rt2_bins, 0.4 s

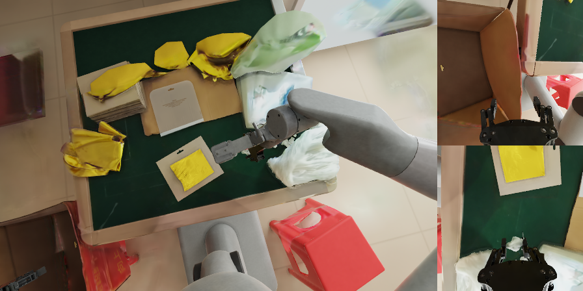R 358 -178 113, -4 22 -97, 98 18 0, 28. L 164 513 99, 16 -43 -89, 10 -89 45, 70. Camera 284 -70 703, 19 -4 -98, -24 -97 -1

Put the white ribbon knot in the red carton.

0 115 169 136 170 136 129 255 142 91 131 96 125 128 0
